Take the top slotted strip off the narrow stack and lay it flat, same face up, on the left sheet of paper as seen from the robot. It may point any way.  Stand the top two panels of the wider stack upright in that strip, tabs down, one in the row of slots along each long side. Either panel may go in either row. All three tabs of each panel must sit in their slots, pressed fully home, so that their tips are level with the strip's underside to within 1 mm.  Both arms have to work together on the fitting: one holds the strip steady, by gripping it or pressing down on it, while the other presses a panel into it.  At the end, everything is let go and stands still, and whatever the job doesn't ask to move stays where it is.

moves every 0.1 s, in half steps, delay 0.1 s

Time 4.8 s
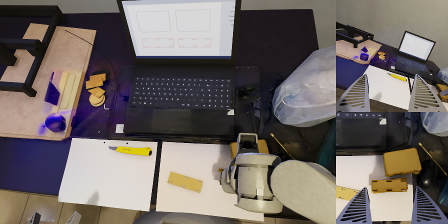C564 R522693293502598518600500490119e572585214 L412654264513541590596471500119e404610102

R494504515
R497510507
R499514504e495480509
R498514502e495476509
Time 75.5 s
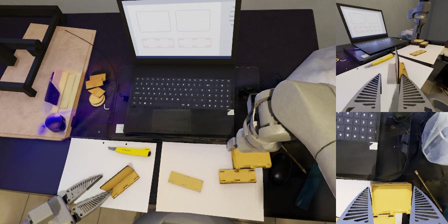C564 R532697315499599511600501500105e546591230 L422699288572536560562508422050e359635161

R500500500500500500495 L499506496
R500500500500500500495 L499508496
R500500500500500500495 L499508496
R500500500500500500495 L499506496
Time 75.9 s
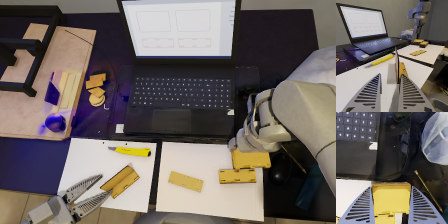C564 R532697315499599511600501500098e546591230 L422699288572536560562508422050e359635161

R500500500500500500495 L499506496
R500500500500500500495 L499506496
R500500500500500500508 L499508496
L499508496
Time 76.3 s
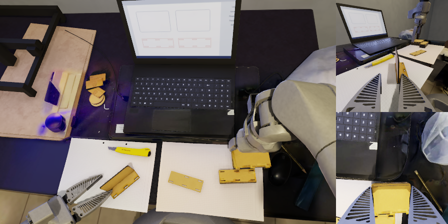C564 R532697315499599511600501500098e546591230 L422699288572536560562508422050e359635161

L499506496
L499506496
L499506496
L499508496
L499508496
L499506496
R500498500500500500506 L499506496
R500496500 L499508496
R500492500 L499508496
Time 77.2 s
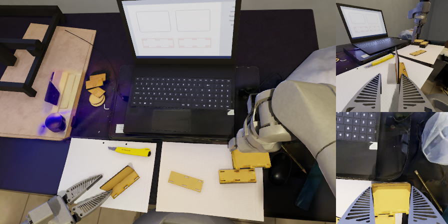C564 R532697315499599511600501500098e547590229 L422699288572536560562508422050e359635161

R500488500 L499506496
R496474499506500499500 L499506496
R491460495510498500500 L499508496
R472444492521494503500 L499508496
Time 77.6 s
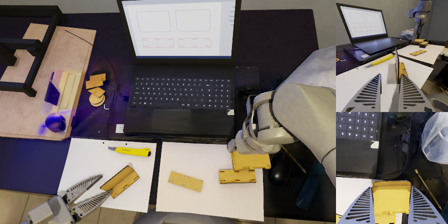C564 R531694313499599513600501501098e554588226 L422699288572536560562508422050e359635161

R457436487527490504500 L499506496
R436432478532484507500 L499506496
R434434478534482507500 L499508496
R434436478535480504500 L499506496
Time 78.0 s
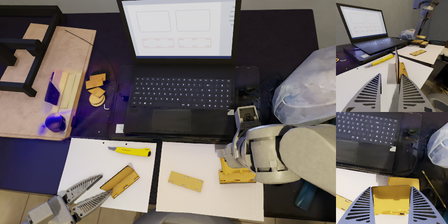C564 R517682307493594535599502514098e572583213 L422699288572536560562508422050e359635161

R430436479533480505500 L499506496
R427436477534480507500 L499508496
R430438479534482507500 L499508496
R431452477532484507500 L499506496
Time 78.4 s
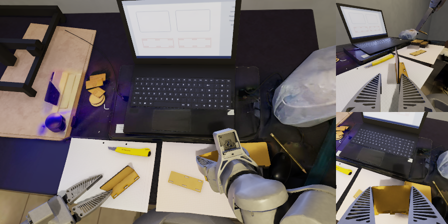C564 R501669302483583554596501529098e580585203 L422699288572536560562508422050e359635161

R434464478530484507500 L499506496
R457482483519490505500 L499508496
R455502483520492509500 L499508496
R440506490528490512500 L499506496
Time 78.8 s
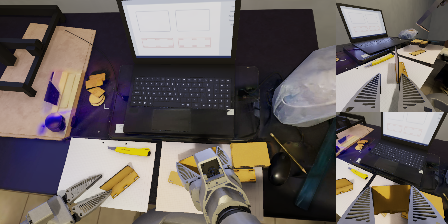C564 R492664300475572565593499536098e583588197 L422699288572536560562508422050e359635161

R455514483516492510500 L499506496
R453516483516492510500 L499506496
R442512491528490512500 L499508496
R452520481516494510500e494550477 L499508496
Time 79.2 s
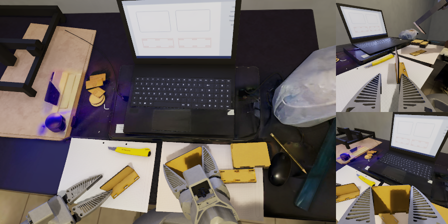C564 R482665298466557575591499542098e583596192 L422699288572536560562508422050e359635161

R450522482514494512500e489554480 L499506496
R438512492526490512500 L499506496
R457522487516494510500 L499506496
R455524485516494510500 L499508496
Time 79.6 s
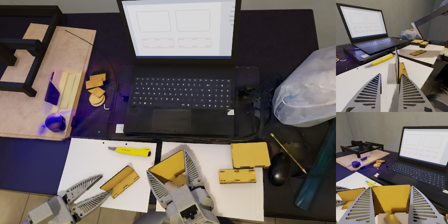C564 R471667295457542580588499547098e580608188 L422699288572536560562508422050e359635161

R440514492528490512500 L499506496
R455522485516492510500 L499506496
R453524485516492510500 L499508496
R440514492526490512500e455572487 L499508496
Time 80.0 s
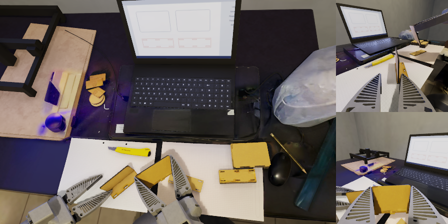C564 R461668293450525583585497553097e575617187 L422699288572536560562508422050e359635161

R453520487518494509500e463558486 L499506496
R453522485516494510500 L499506496
R440514492526490512500 L499508496
R455514495518494509500 L499508496
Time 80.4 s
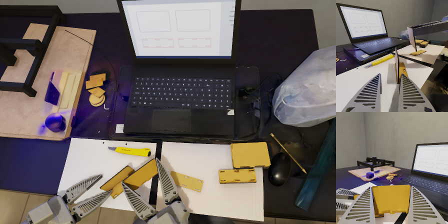C564 R452670290444511582582495557097e568627186 L422699288572536560562508422050e359635161

R460522490511494508500 L499506496
R458518493513494508500 L499506496
R458524491513494508500 L499508496
R464520492509494507500e449542484 L499506496
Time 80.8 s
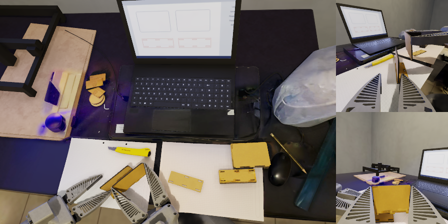C564 R445675288440501580580494560097e558635185 L422699288572536560562508422050e359635161

R473520494505496503500e459532484 L499506496
R481522493502498502500 L499508496
R485514496 L499508496
R490508500504500501500 L499506496
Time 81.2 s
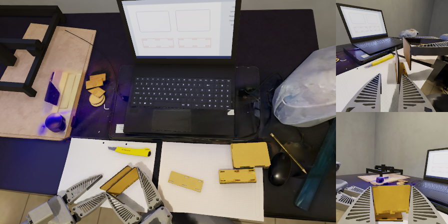C564 R440679286438497579579494562097e551641183 L422699288572536560562508422050e359635161

R490506502 L499506496
R492506501502500502500 L499508496
R494502501 L499508496
R494504503 L499506496
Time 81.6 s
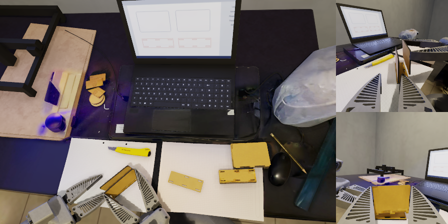C564 R439680285438496578578494562097e548642182 L422699288572536560562508422050e359635161

R494506503 L499506496
R496504503 L499508496
L499508496
R501496504 L499506496
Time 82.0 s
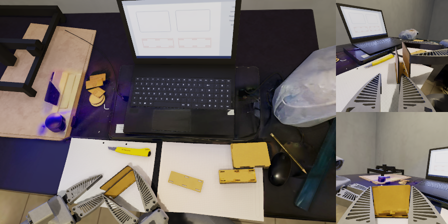C564 R438681285438496578578494562097e547643182 L422699288572536560562508422050e359635161

R501496506 L499506496
R501496506 L499508496
R501496506 L499508496
R503496506 L499506496
R503496506 L499506496
R503496506 L499506496
R503496506 L499508496
R501496506 L499508496
R501498504 L499506496
L499506496
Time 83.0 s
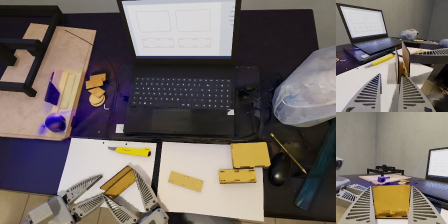C564 R438681285438496578578494562097e546643182 L422699288572536560562508422050e359635161

L499508496
R498502500502500500500 L499508496
R496506499 L499506496
R495508497502500500500 L499506496
R496508499 L499508496
R498508500 L499508496
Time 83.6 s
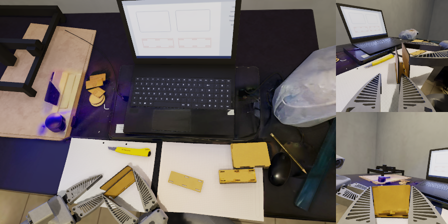C564 R437682285438495578578493562097e545644182 L422699288572536560562508422050e359635161

R498506500 L499506496
L499506496
L499508496
L499506496
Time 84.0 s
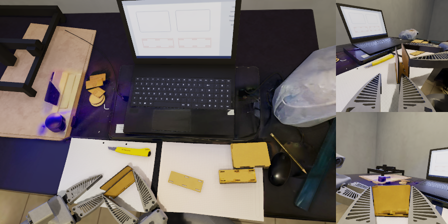C564 R437683285438495578578493562097e543645181 L422699288572536560562508422050e359635161

L499506496
L499508496
L499508496
L499506496
L499506496
L499508496
R498502500 L499506496
R496502501 L499506496
R494502499 L499506496
R494502499 L499506496
R494502499 L499506496
R497502496 L499506496
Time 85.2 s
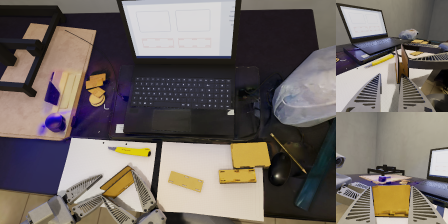C564 R436683285438495578578493562097e543645181 L422699288572536560562508422050e359635161

R499502494 L499506496
R499502494 L499506496
R499502492 L499506496
R497502492 L499506496
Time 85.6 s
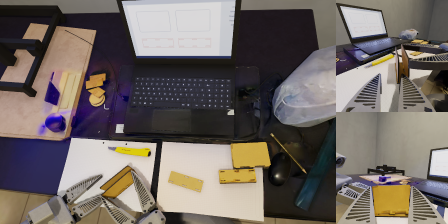C564 R436683284438495578578493562097e542645181 L422699288572536560562508422050e359635161

R497502494 L499506496
R495502497 L499506496
R495502497 L499506496
R495502495 L499506496
R497502494 L499506496
R497502494 L499506496
R495502497 L499506496
R495502497 L499506496
R495502495 L499506496
R497502494 L499506496
R497502494 L499506496
R495500497 L499506496
R495500497 L499506496
R497502494 L499506496
R497502494 L499506496
R497500496 L499506496
R495500497 L499506496
R495500495 L499506496
R497500496 L499506496
R495500497 L499506496
R495500495 L499506496
R495500495 L499506496
R495500497 L499506496
R495500497 L499506496
R497500496 L499506496
R497500496 L499506496
R495500495 L499506496
R493502495 L499506496
R493502495 L499506496
R491502495 L499506496
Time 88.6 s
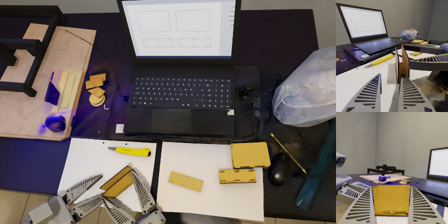C564 R436684284439495579579493561097e542645181 L422699288572536560562508422050e359635161

R491500493 L499506496
R491500493 L499506496
R493500493 L499506496
R493500493 L499506496
R493500493 L499506496
R493500493 L499506496
R493500493 L499506496
R493500493 L499506496
R493500493 L499506496
R493500493 L499506496
R495502495 L499506496
R495502495500500502500 L499506496
R495502497 L499506496
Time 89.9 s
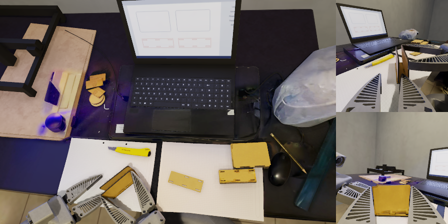C564 R435684284439494579579493561097e542645181 L422699288571536560562508422050e359635161

R497502496498498502500 L499506496
R499502496 L499506496
R499504496496498503500 L499506496
R500504498 L499506496
